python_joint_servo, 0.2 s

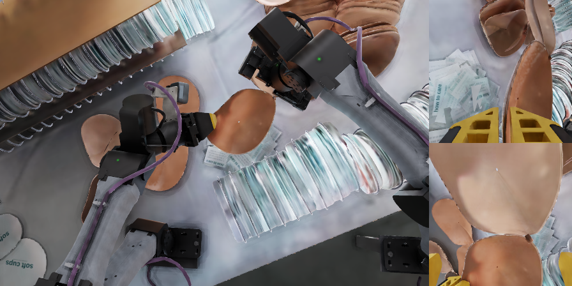R joints 44 122 128 -73 -4 72, 339 40 215, 23 31 -92, -40 -83 -38, 92. L joints -8 62 38 -21 36 -27, 274 173 172, 49 -67 -56, -16 -70 69, 4. Camera 54 20 932, 21 18 -96, 4 -98 -17
right.servo_j([0.775, 2.122, 2.228, -1.282, -0.066, 1.257])
right.gripper.move(0.092)
left.servo_j([-0.135, 1.075, 0.667, -0.366, 0.636, -0.469])
left.gripper.move(0.004)

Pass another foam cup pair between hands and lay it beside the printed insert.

right.servo_j([0.711, 2.004, 2.095, -1.287, -0.071, 1.257])
right.gripper.move(0.093)
left.servo_j([0.041, 1.002, 0.622, -0.567, 0.800, -0.264])
left.gripper.move(0.000)
